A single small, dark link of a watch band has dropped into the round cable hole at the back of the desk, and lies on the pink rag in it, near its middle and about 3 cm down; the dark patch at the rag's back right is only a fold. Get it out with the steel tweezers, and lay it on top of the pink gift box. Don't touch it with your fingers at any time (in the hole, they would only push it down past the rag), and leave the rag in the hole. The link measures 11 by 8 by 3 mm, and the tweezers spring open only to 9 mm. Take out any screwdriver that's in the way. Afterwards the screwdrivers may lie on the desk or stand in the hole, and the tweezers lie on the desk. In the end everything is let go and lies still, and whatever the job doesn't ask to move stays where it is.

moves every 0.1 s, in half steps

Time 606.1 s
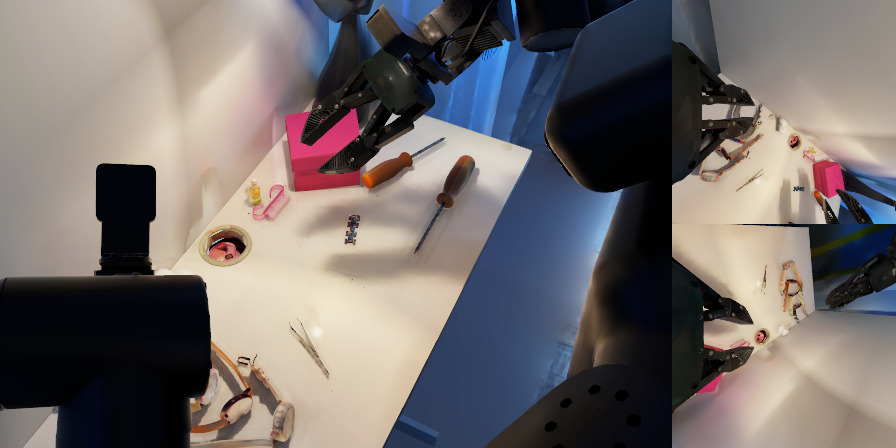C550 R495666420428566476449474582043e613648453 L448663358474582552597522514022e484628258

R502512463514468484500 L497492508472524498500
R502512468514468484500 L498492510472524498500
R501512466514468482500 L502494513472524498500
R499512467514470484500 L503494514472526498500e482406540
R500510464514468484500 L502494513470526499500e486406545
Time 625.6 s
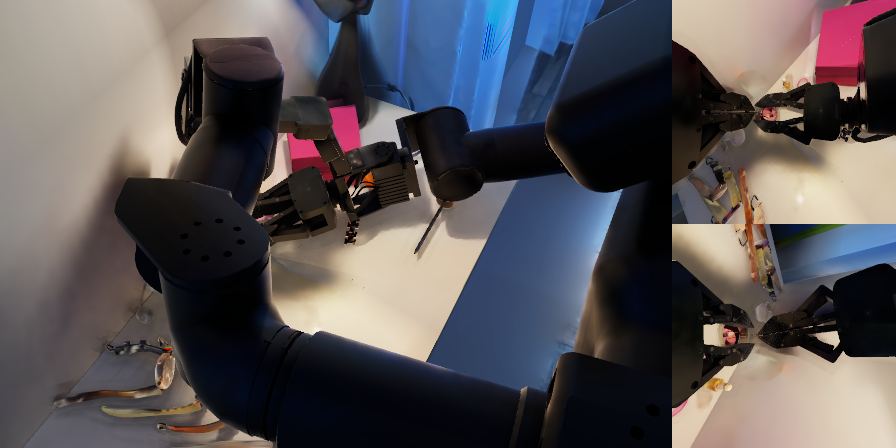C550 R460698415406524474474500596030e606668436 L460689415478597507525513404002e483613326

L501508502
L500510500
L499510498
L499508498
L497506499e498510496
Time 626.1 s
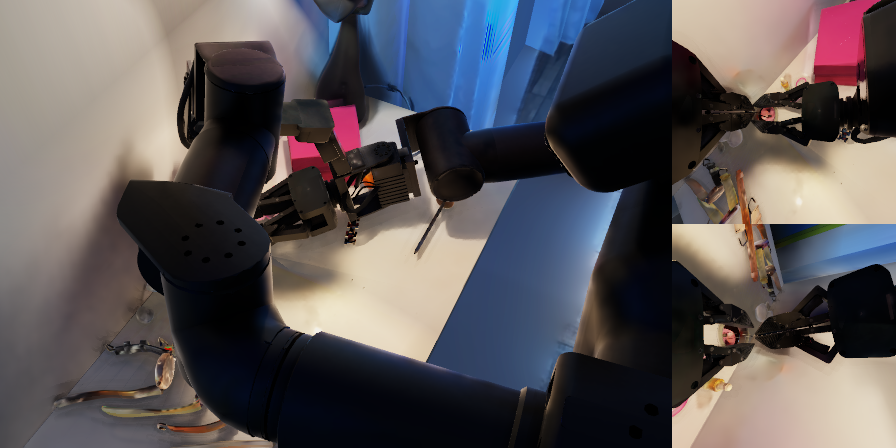C550 R460698415406524474474500596030e606668436 L460690415478597507525513404002e483613326

L496504497e498510496
hold
hold
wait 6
R500500500500500500495
R500500500500500500495
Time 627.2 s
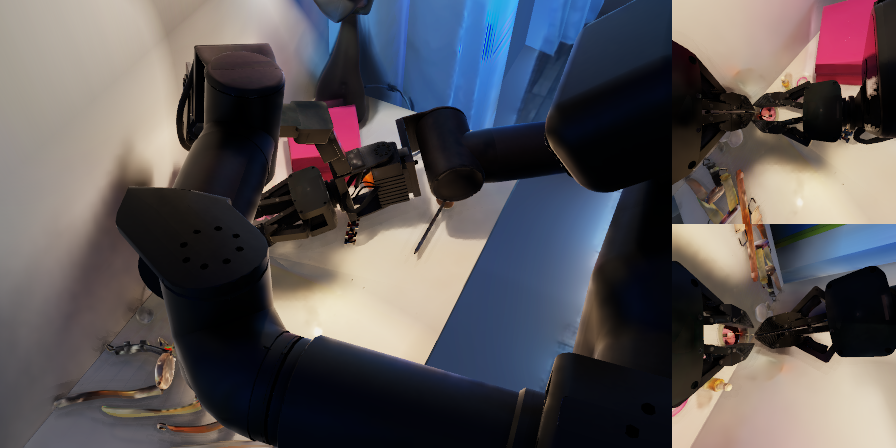C550 R460698415406524474474500596030e606668436 L460691415478597507525513404002e483615326

R500500500500500500495
R500500500500500500495
R500500500500500500495
R500500500500500500495
R500500500500500500495
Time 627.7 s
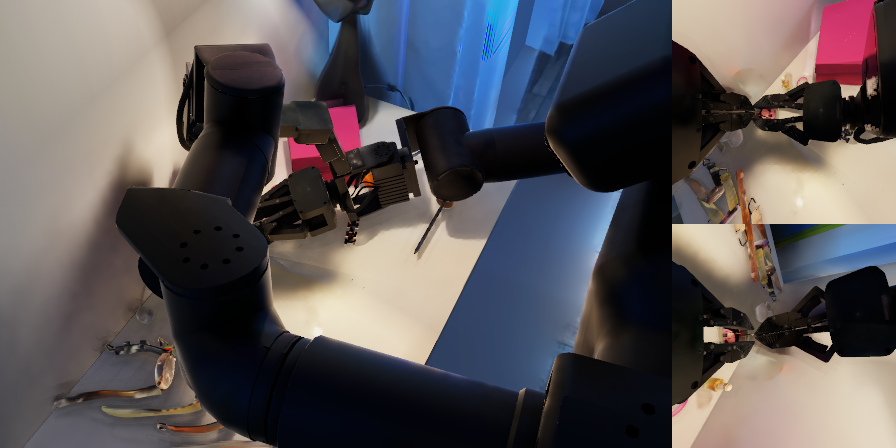C550 R460698415406524474474500596022e606668436 L460691415478597507525513404002e483615326

R500500500500500500495
R500500500500500500495
R500500500500500500495
R500500500500500500495
R500500500500500500495
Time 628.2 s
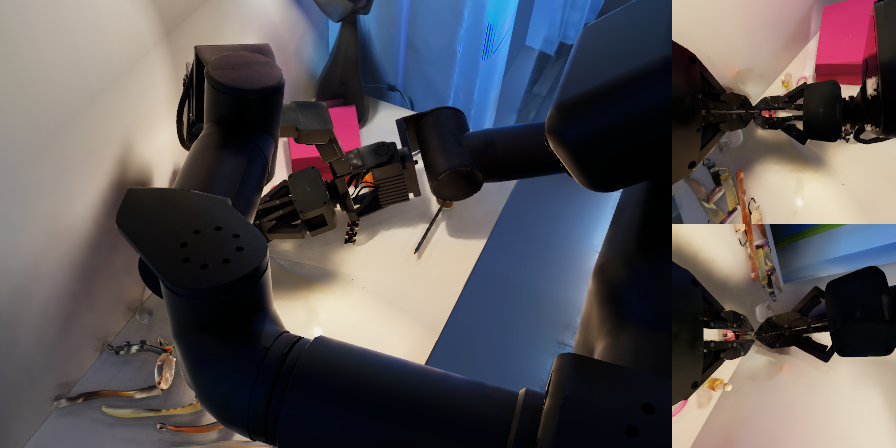C550 R460698415406524474474500596015e606668436 L460691415478597507525513404002e483615326

R500500500500500500495
R500500500500500500495
R500500500500500500495
R500500500500500500495
R500500500500500500495
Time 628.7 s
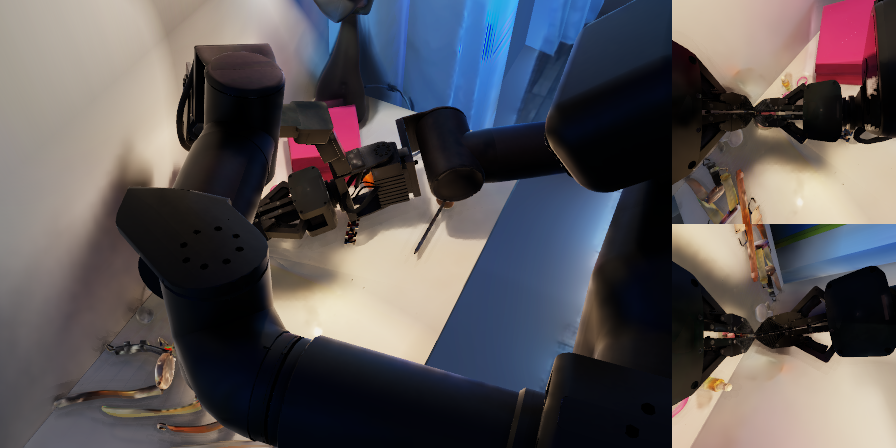C550 R460698415406524474474500596006e606668436 L460691415478597507525513404002e483615326

R500500500500500500495
R500500500500500500495
R500500500500500500495
R500500500500500500509
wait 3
L501500502502500499519
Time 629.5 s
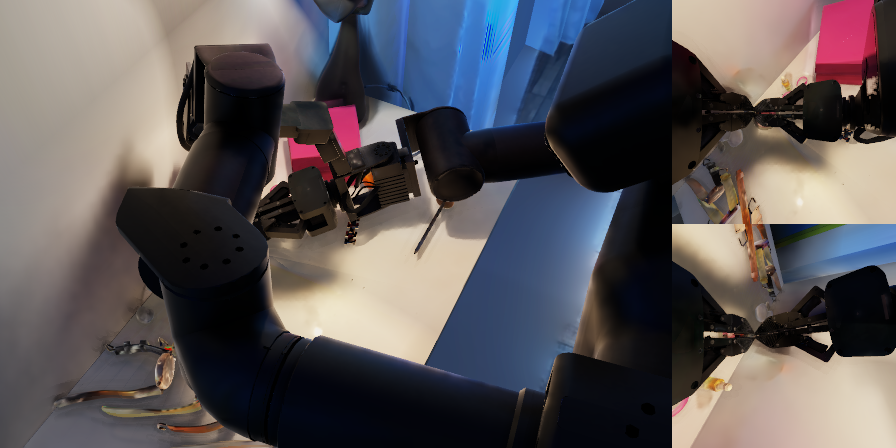C550 R460698415406524474474500596006e606668436 L460691415478597507525513404002e483615326

L501500502502500499519
L500500500500500500516
L500498500500500500507
hold
hold
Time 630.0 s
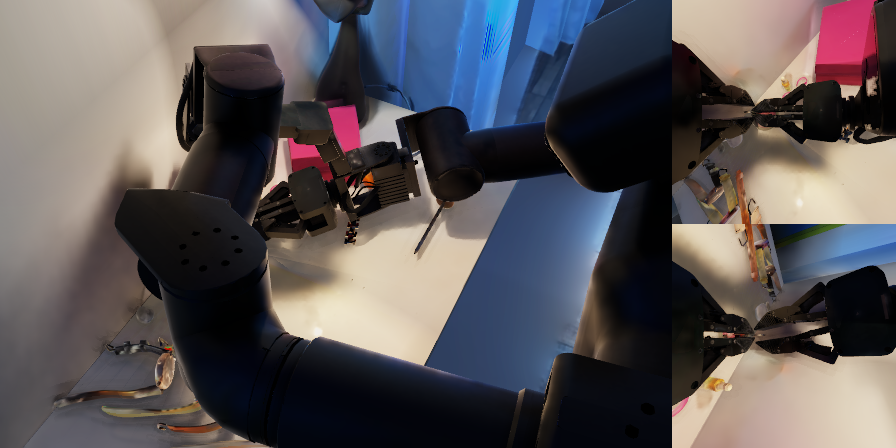C550 R460698415406524474474500596006e606668436 L460691415478597508525513404020e483615325

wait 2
L507470496
L513442496
L513422498
L506446499
R500492500 L508452485502496499500
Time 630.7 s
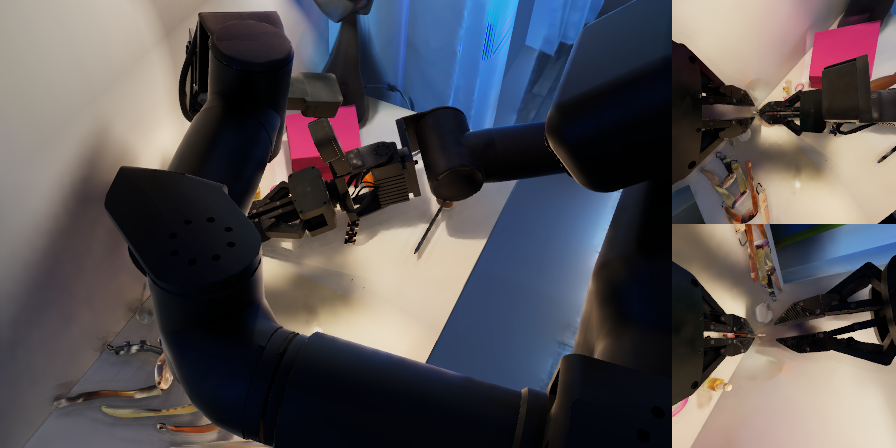C550 R460698415406524474474501596006e606668436 L464679413479597507526513404020e481609323

R500484500 L515450466498494496500
R499480503 L516438463500494496500
R499484503 L507458479
R499476503 L508470467500492496500
R499466503 L518474447497488490500
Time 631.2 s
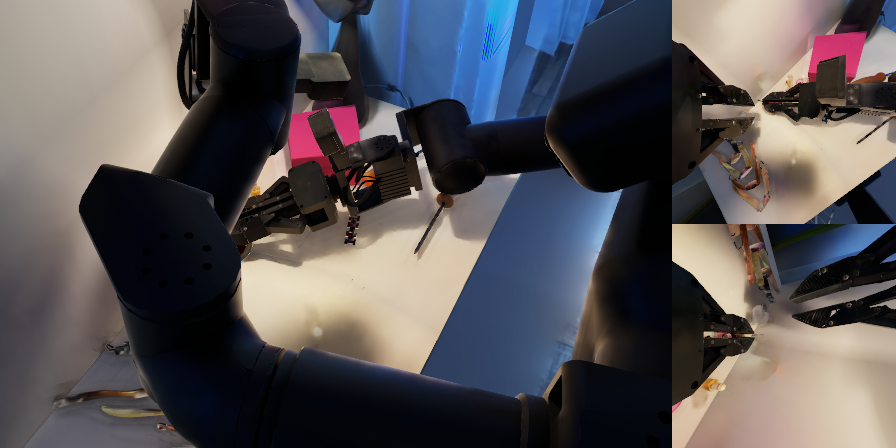C550 R460695414407525474474501596006e606667437 L467670406482598505531511405020e479604317

R497456504 L519468438499488489500
R497468504 L508478458499492494500
R497468504 L508478458499490494500e494472465
R499464503 L518474445499488489500e494464456
R497456504 L510466439498488492500
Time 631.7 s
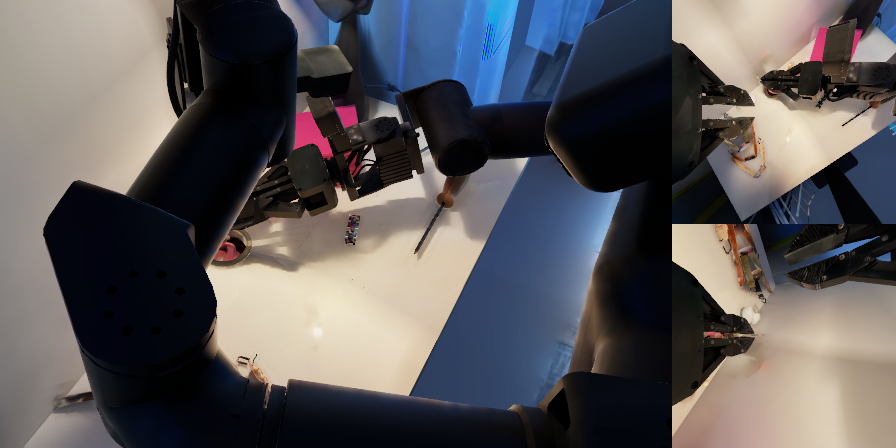C550 R460686414407525474474501596006e606665440 L473663391492600502542505409020e476599306

R499468503 L503476456498492496500
R499484503 L506482466500492496500
R499494503 L510484466499492494500
R499496503 L507484470500494496500e502470472
R499496503 L506486475500494496500e504466476
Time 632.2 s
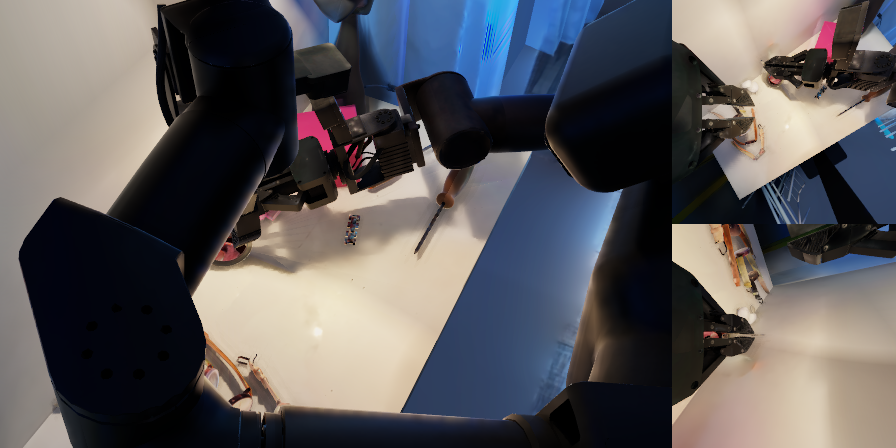C550 R460684414406524474474501596006e606664441 L476659382498600501547502412020e475595299

R499496503 L498486477
L498490483500496500500
L502494486
L502494486499496498500
L502494486e504480489
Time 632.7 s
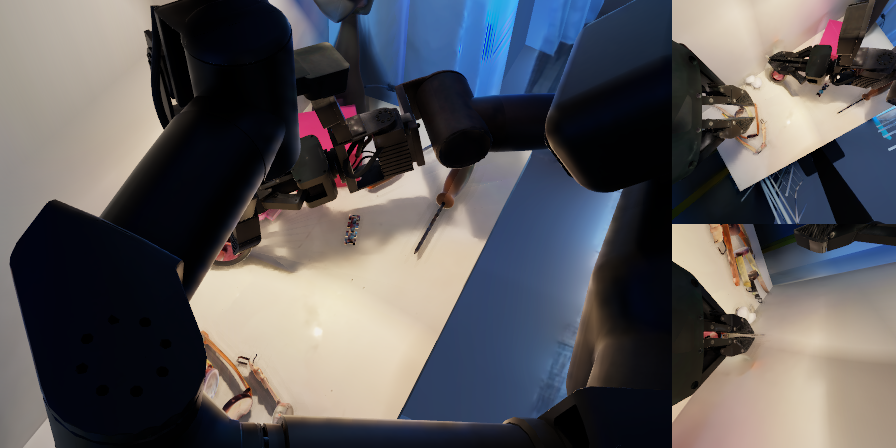C550 R460683415406524474474500596006e606664441 L477657378499600500550501413020e476592295

L503492488499496498500e505476488
L497494490
L496498497
L496502497
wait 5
R517480512 L503500516507498492500
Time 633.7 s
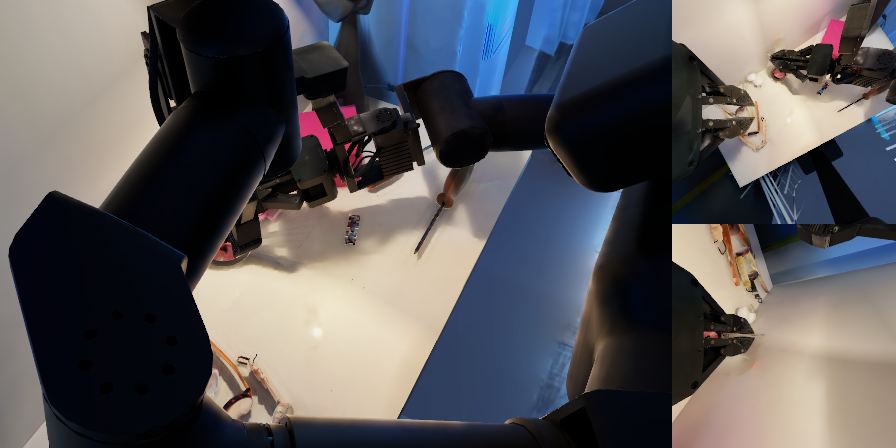C550 R461682415406524474474501596006e607663441 L477656377500600501551500414020e476590294

R536458523499498503500 L510500533514496482500
R544450532500496504500 L511502541516494479500
R529474519 L506504526509496487500
R530476521500498500500 L508502525510498488500
R543468524498496501500 L511500537514498484500
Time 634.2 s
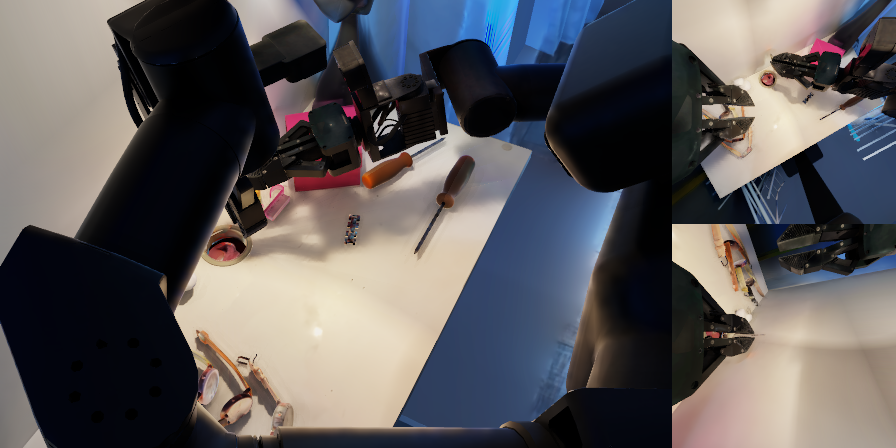C550 R469672421407521471471501596006e615656446 L479656385513598512554503416020e475595294

R549458536502494504500 L512502543516496479500
R530480521 L508504525509496487500
R535492525500494500500 L509502527509496487500
R550492534496488502500 L513500536514496482500
R557492552499488503500e544462508 L512502543517496480500
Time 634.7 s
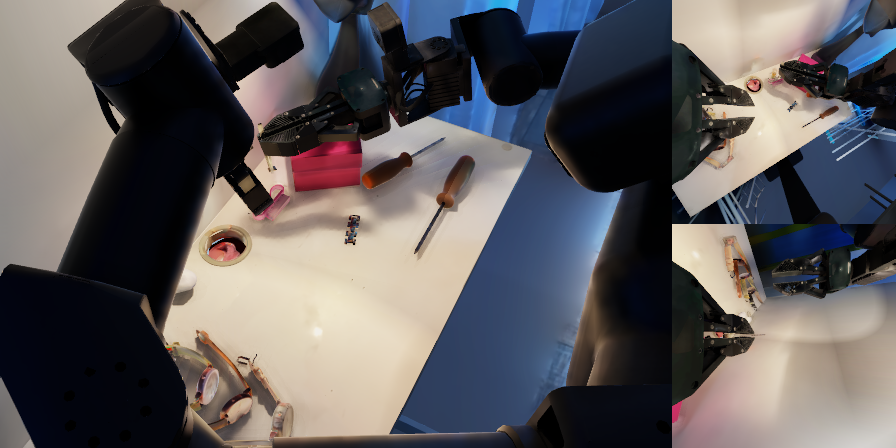C550 R480665428409518463463500593006e624646451 L481656394526593524558505419020e474601295

R535504534e527482500 L510504526510498488500
R535508534500494500500 L510502526509498487500
R548504539498486501500 L513498536514496482500
R556506555498484501500 L511502541515494480500
R534508537500492500500 L509504527509498487500
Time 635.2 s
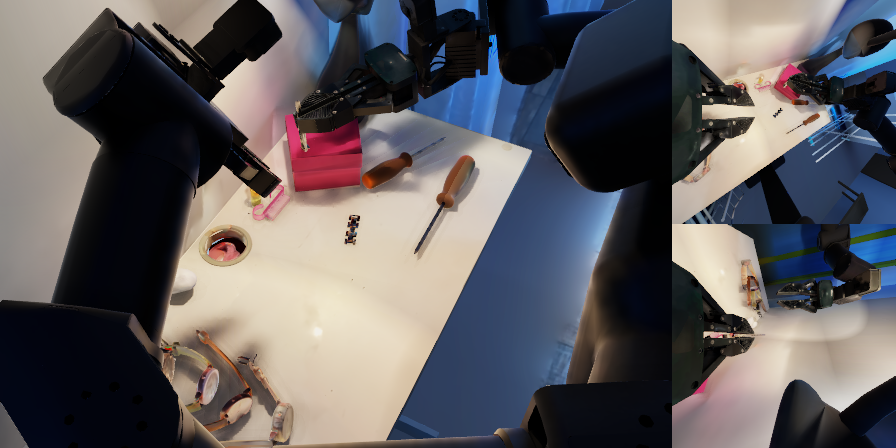C550 R491664437413516453453501588006e630641452 L483656401537586534561505421020e474608297

R534510537500492500500 L510502529511498486500
R549506541499484503500 L514498538516496483500
R554506556499484503500e505506496 L513502540515494481500
R542514544497476504500e478528495 L517504549519494475500
R528518535495470504500 L518502560524494471500
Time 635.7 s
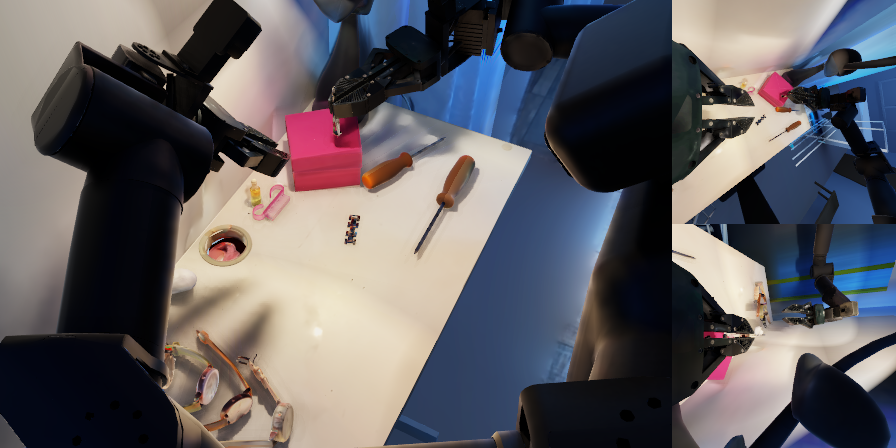C550 R502667446424513437436501577006e628642452 L486655412548573548566506425020e475616299

R510518526495470504500 L519506562523492469500
R501514520498472505500 L519504562523492469500
R494514510500484504500 L521504561523494469500
R490512507 L519506562523494469500
R498510501 L522506563524492468500e529572532
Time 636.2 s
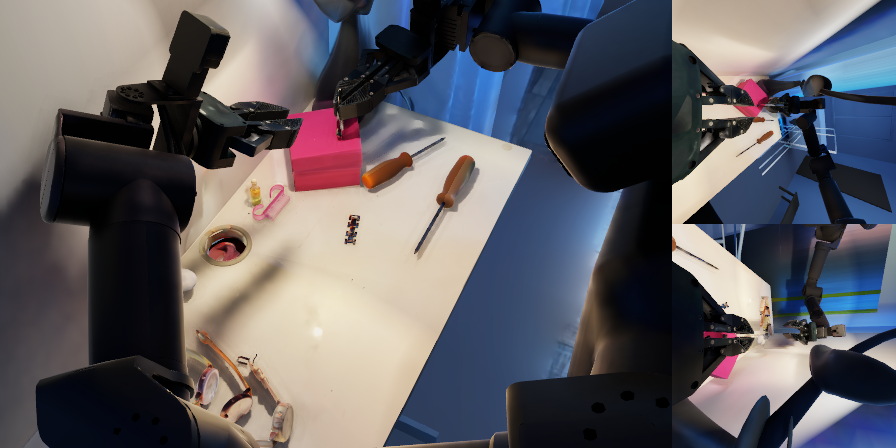C550 R503670449434511426425500566006e616650451 L489655426560550563571504430020e478629304

R499508498 L523506560524492468500e533572535
R501504497 L528514558523494469500
R501504497 L529516550521496474500
R501504497 L526516539516498479500
R501504497 L520514528513500485500
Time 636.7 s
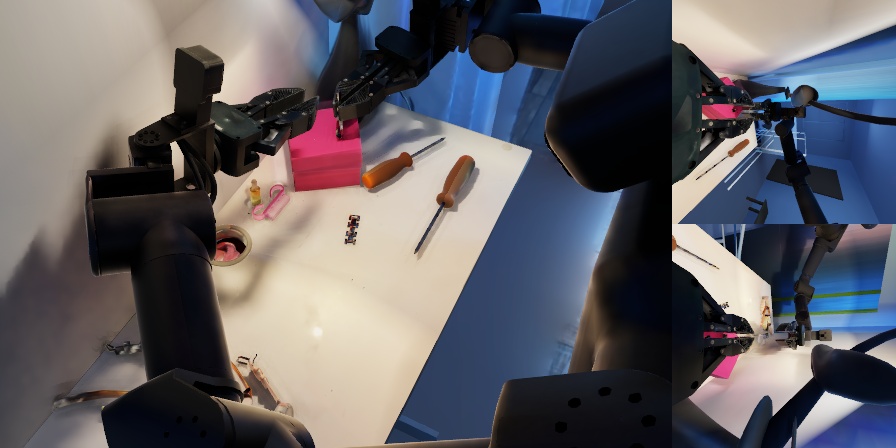C550 R503670449434511426425500566006e616650451 L495657439564523573575501434020e485643312

L519512522510500488500
L518512518509500491500
L514510515507500492500
L512510512505500493500
L512506512506502495500
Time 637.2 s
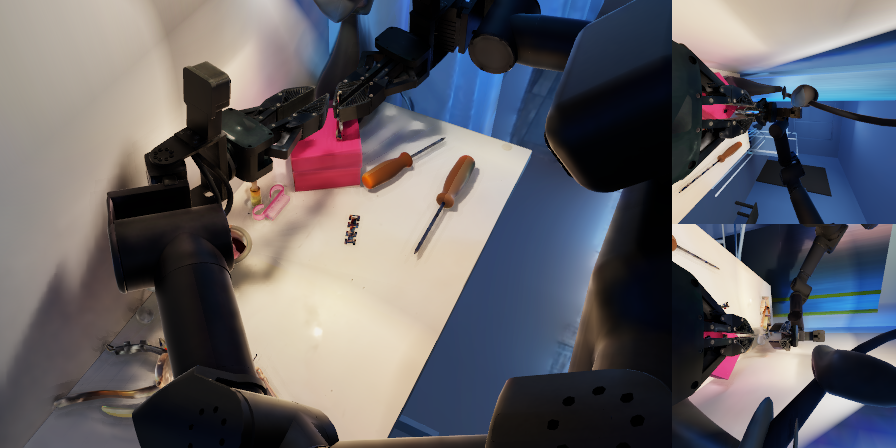C550 R503671449434511426425500566006e616650451 L498659443565513575575500434020e490648316

L512506510506502495500e506502513
L512506512505500493500e505500511
L509510509
L507504505
L504500503
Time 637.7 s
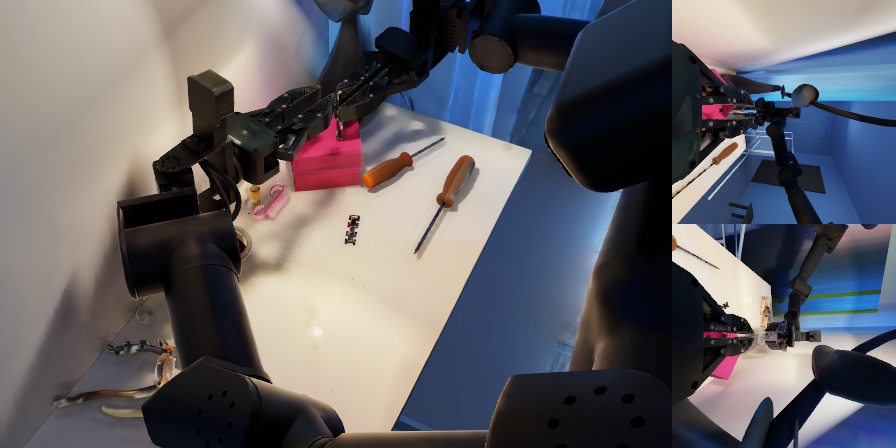C550 R503671449434510426425500566006e616650451 L500661445566507575575500434020e491648319

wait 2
L514502515
L524504526
L526502525
L520502519
L515502517
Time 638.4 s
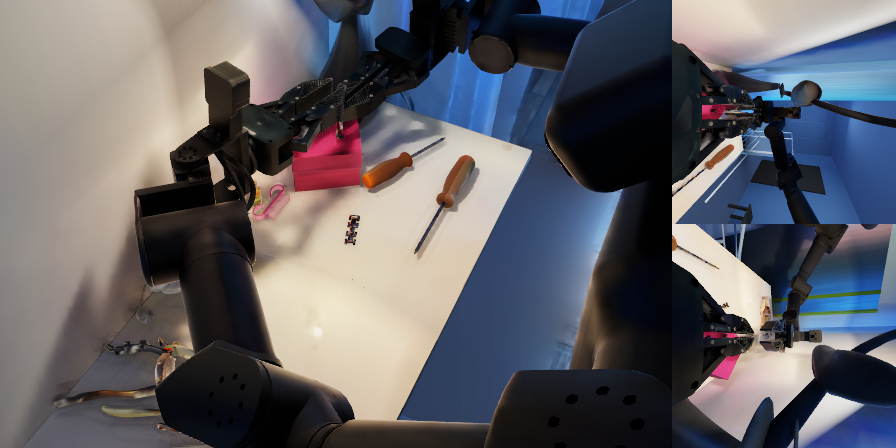C550 R503671449434510426425500566006e616650451 L504661450566507575575500434020e493648322

L509500509500500500480
L504500503500500500480
L500500500501500502487
hold
hold
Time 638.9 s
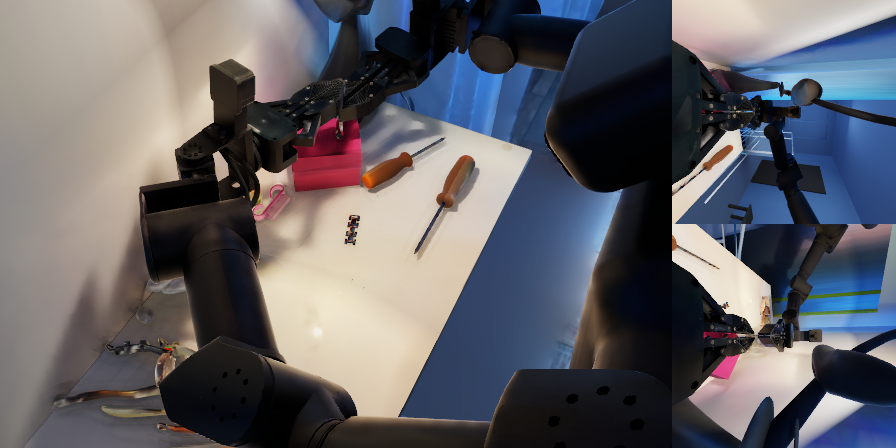C550 R503671449434510426425500566006e616650451 L505661451566507575575500434001e494648323

hold
R500500500500500500523
R500500500500500500523
R498498501498500501517
R499494503498500501506
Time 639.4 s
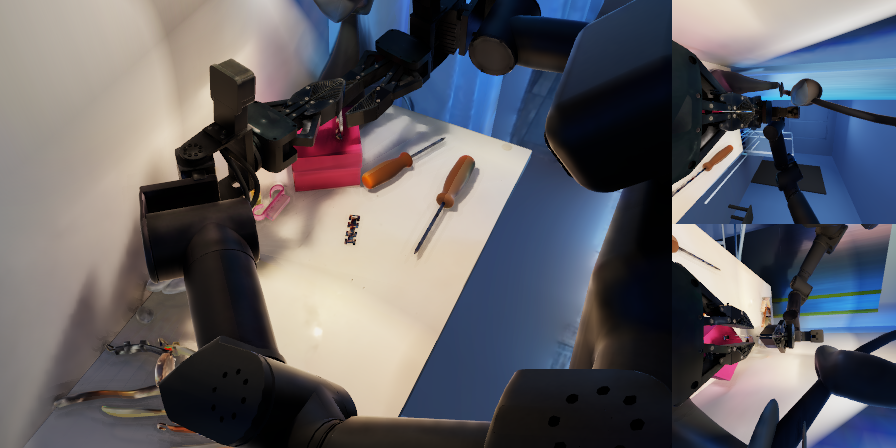C550 R504672449434510425425501566027e616650451 L505661451566507575575500434001e494648323

R499494503
R499494503
R498494501
R498496501
L500494500
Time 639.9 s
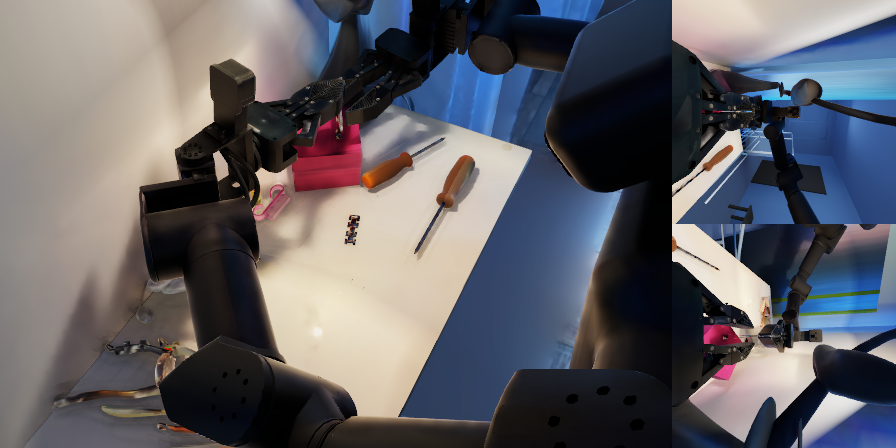C550 R503671449434510425425500566027e616650451 L505661451566507575575500434001e494648323

L500488500
L500482500
L500480500e487482495
L498480501e485480496
L500486500
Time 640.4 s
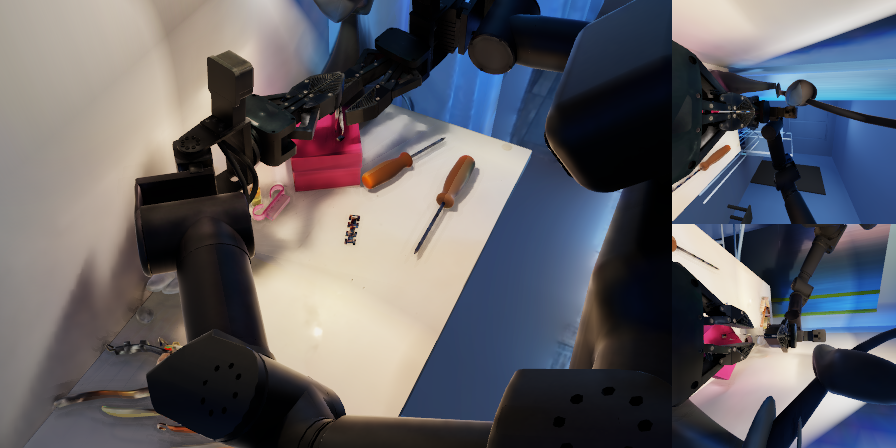C550 R503671449434510425425500566027e616650451 L505658451566507575575500434001e491645322

L503488501
L503494501
hold
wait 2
L486492476489494505500
L468486453479488512500
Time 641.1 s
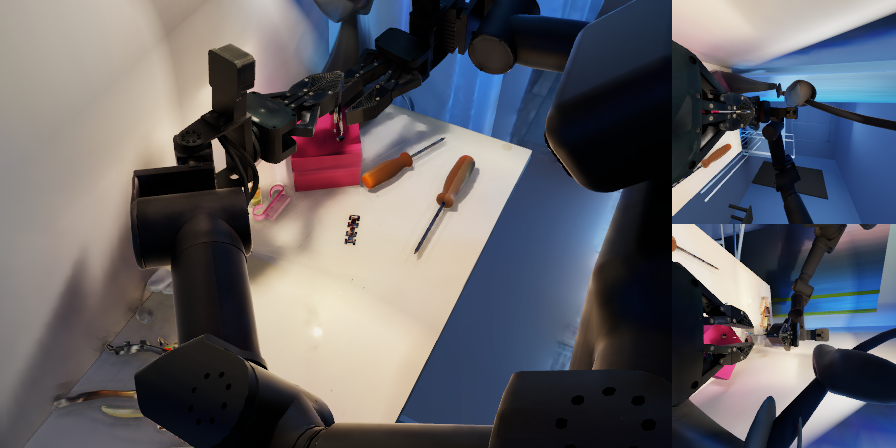C550 R503671449434510425425500566027e616650451 L505657450565511576576498435001e489644319

L465480450484490512500
R518486514 L479494457480488510500
R533472526 L491512458473482509500
R541470533 L497516457471480510500
R541472533 L502518459470480508500
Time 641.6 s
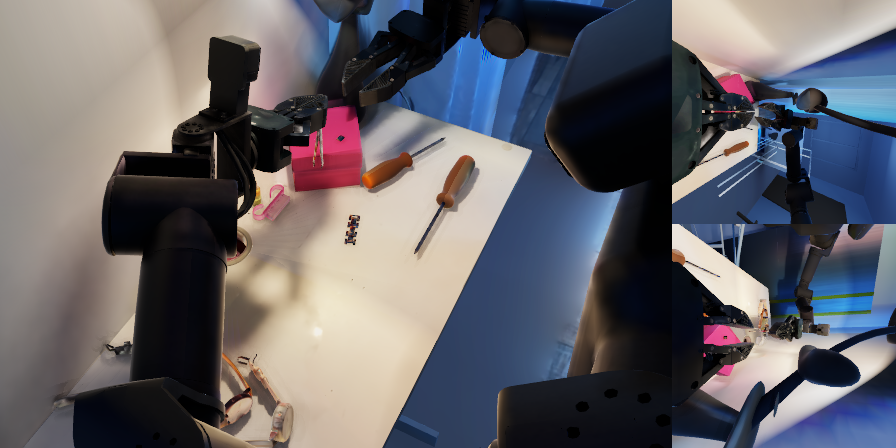C550 R509665454434509425425500566027e619646453 L499659438549536579587491451001e480637303

R541472533 L506518462472480507500
R541470533 L503516465472478507500
R525486519 L503518465472478507500
R510500506 L506516466472480507500
R504506498 L506516466471480505500
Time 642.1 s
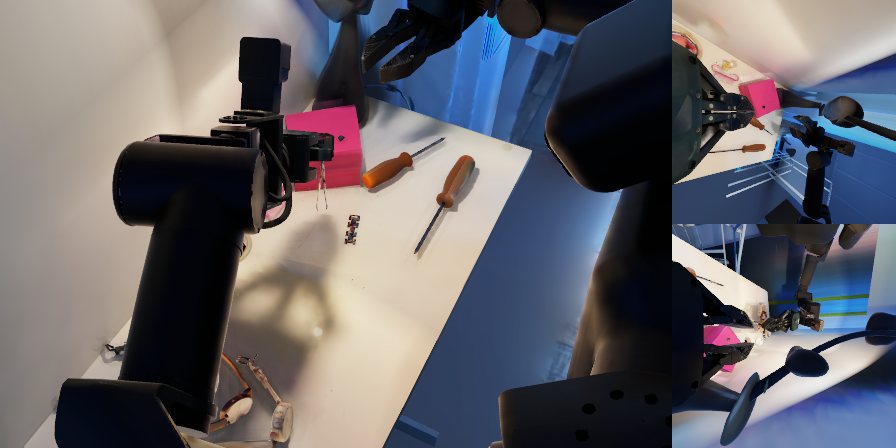C550 R515660459434510425425500566027e623641454 L499667428530560574595485474001e478632300

L507514470471480505500
L508514471472480507500e508504534
L507516472474480506500e509504538
L509518473472478502500
L507524470470478503500
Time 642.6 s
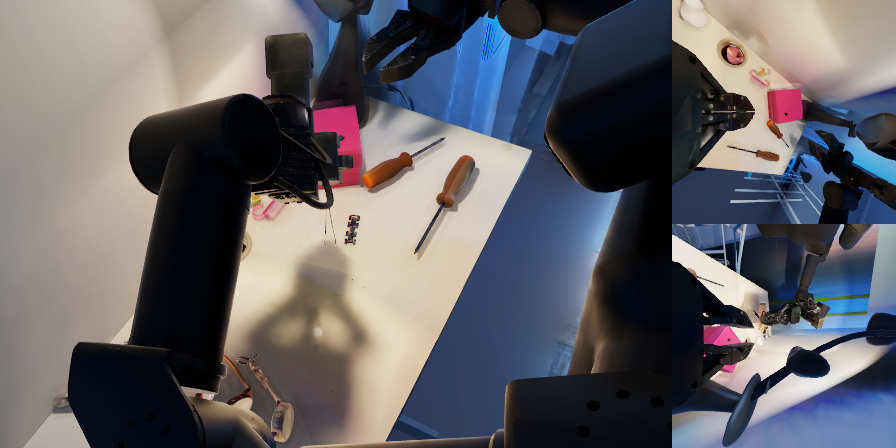C550 R515661459434510425425500566027e623641454 L500672420514578561599486496001e479631307

L506522471471480505500
L505526469470480506500e495458522
L503526470470478506500e495454522
L497526466468478507500
L500530469470478506500
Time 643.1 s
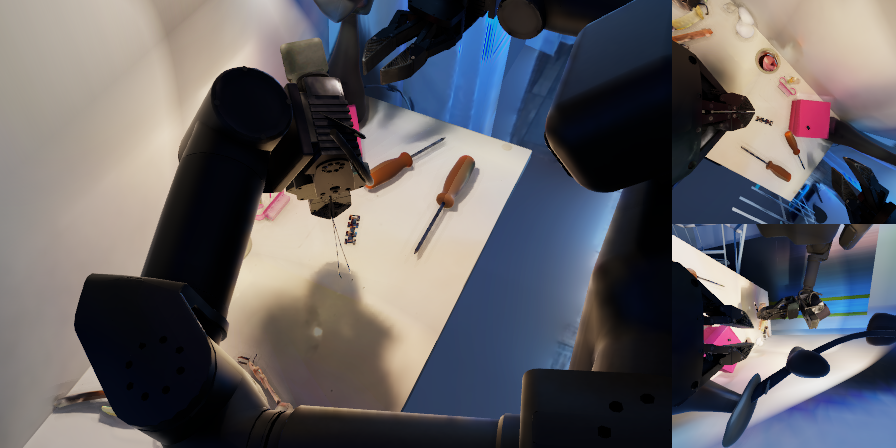C550 R515661459434510425425500566027e623641454 L501680410500593536597492521001e479623314

L501534470470478506500
L505544473470478501500
L503552479468478498500e511464541
L503556488473482495500e515466544
L492546497479488499500
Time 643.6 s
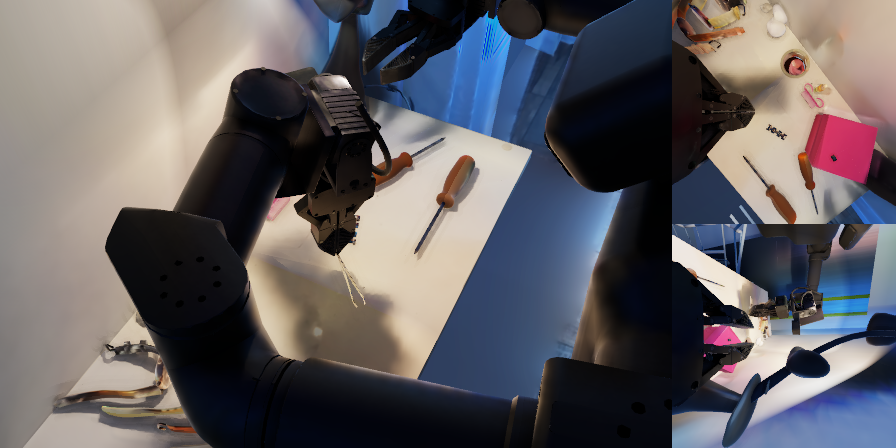C550 R515661459434510425425500566027e623641454 L501691404497599510592499540001e482617323

L498538501485490496500
L503526501489494496500
L504524500492496497500e509492518
L504524500495496498500e508492516
L498518501496496500500
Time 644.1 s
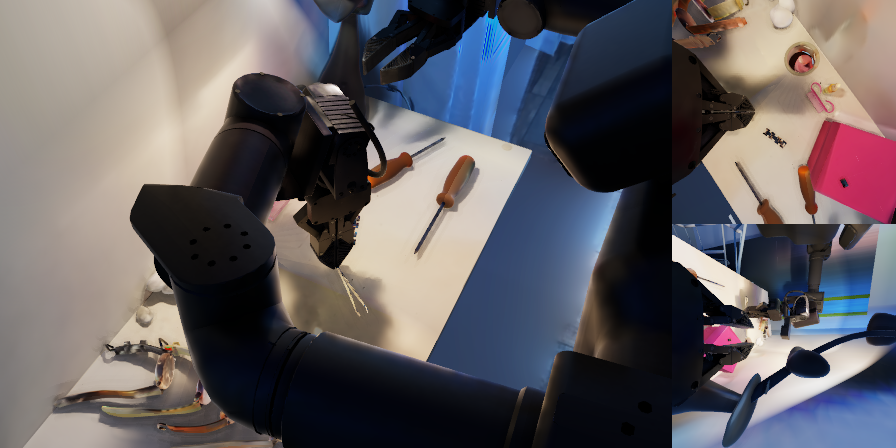C550 R515661459434510425425500566027e623641454 L501698404499600502590500544001e484616328

L501516502496496497500
L504514503
L506516499
L504518500
L504516500
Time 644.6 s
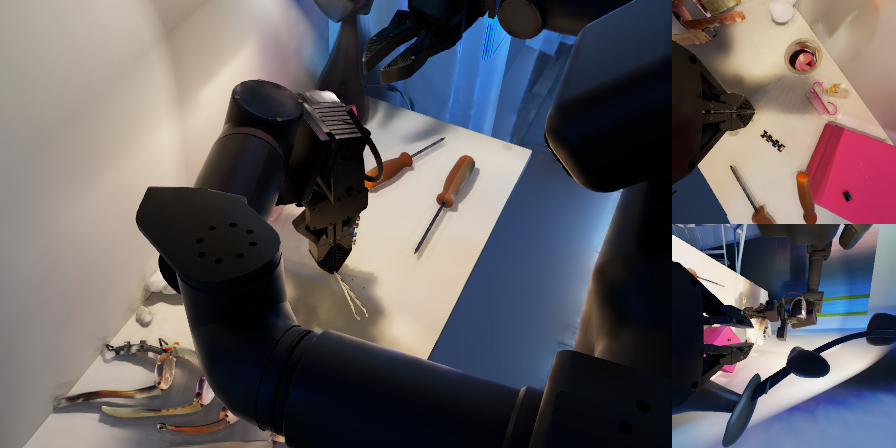C550 R515661459434510425425500566027e623641454 L501701404499600501589500546001e485618329

L504510500497500499522
L504504500497500499522
L504502500500500500518
L503502501500500500507
hold
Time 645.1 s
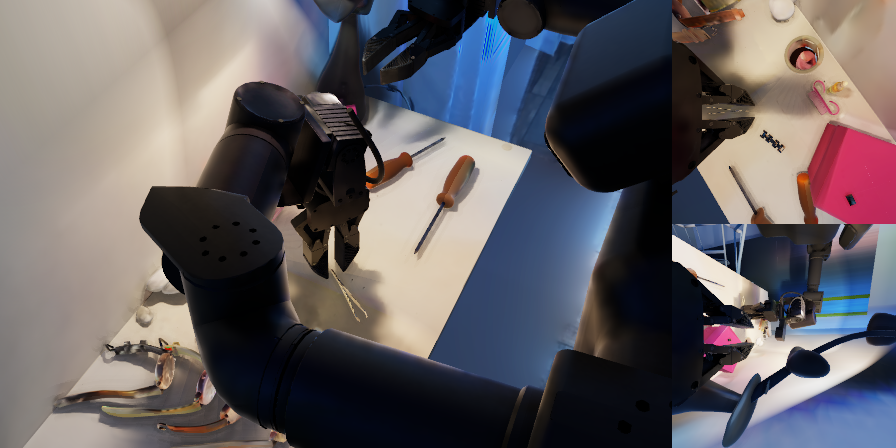C550 R515661459434510425425500566027e623641454 L501702404499600500589500546022e486618330

hold
hold
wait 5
L497460495
L496420491
L486396494
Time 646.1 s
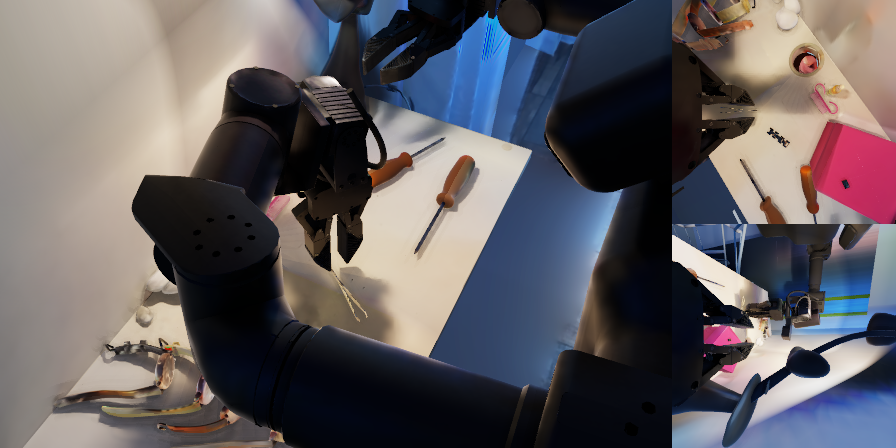C550 R515661459434510425425500566027e623641454 L502696403501600499589500546022e485615329

L484392494
L486434498
L490474503e498470496
L496496500e500482500
L496496500
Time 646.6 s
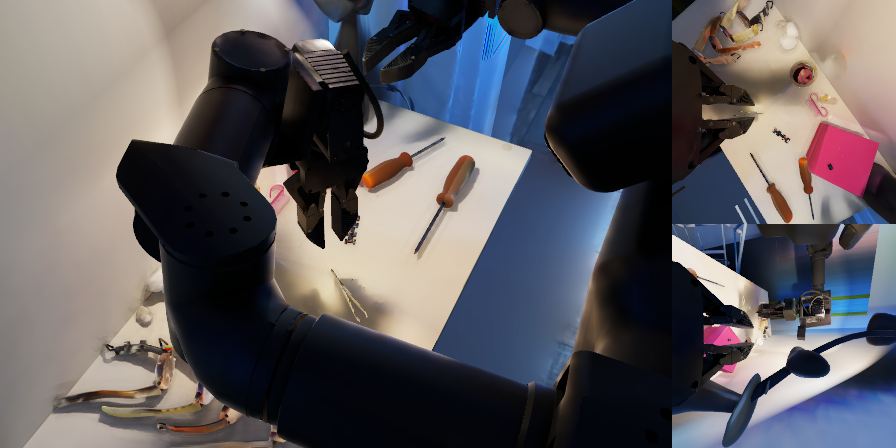C550 R515661459434510425425500566027e623641454 L500683402500600500589500546022e483606327

hold
hold
hold
hold
hold
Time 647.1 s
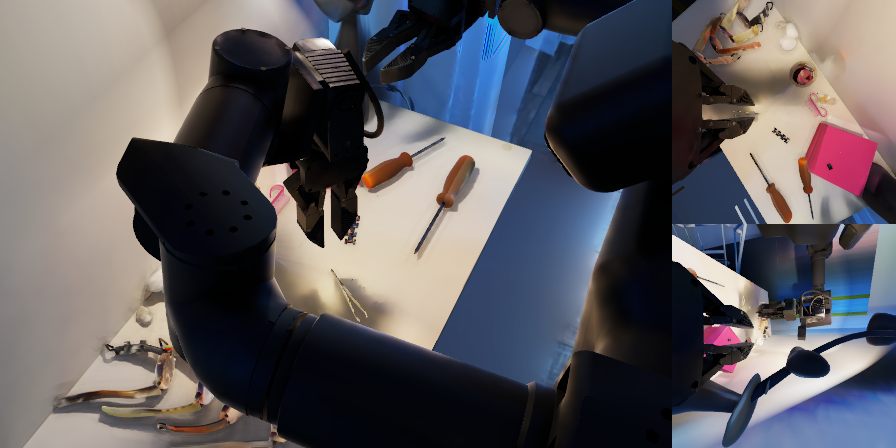C550 R515661459434510425425500566027e623641454 L500682402500600500589500546022e483606327

hold
hold
hold
hold
hold
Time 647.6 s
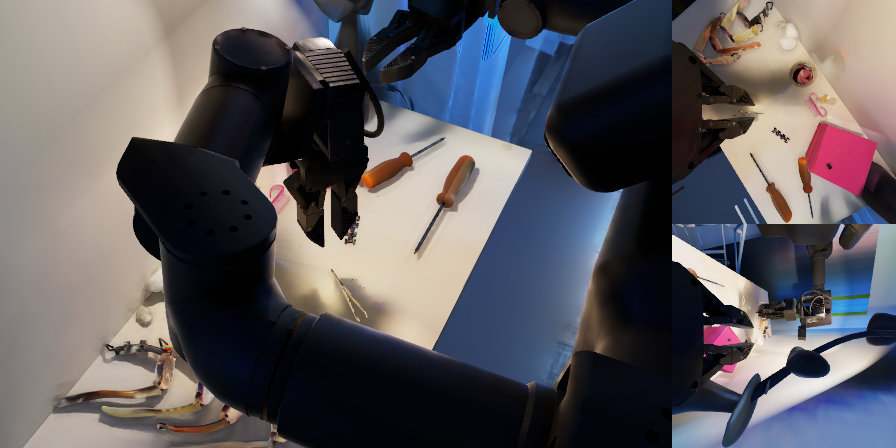C550 R515661459434510425425500566027e623641454 L500682402500600500589500546022e483606327

hold
hold
hold
hold
hold
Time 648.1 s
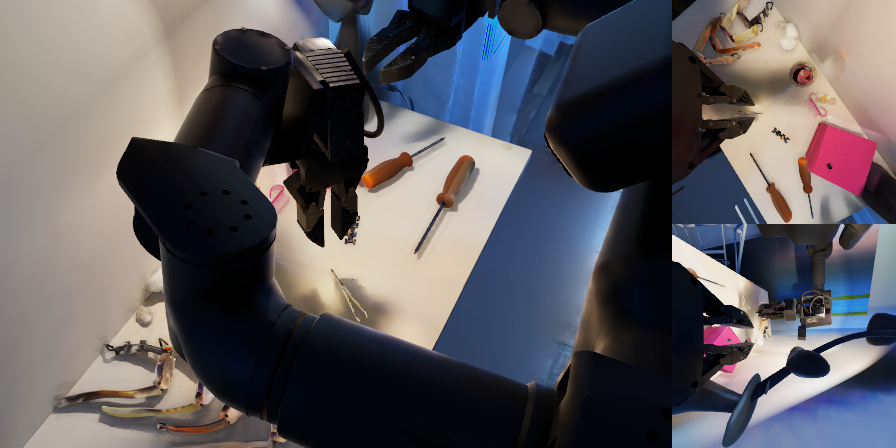C550 R515661459434510425425500566027e623641454 L500682402500600500589500546022e483606327

done
